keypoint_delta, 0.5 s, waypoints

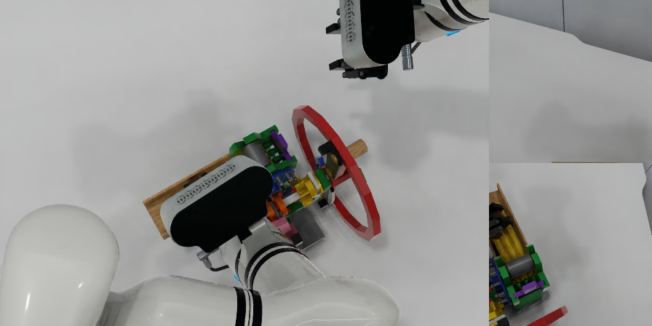R 102 713 326, -39 91 16, -8 -21 97, 31. L -48 792 191, -38 74 55, 83 1 56, 16. Camera 935, 0 96 27, 100 0 0

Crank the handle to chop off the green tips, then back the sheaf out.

R501502499501501496500499504 L502499500513501508488501492
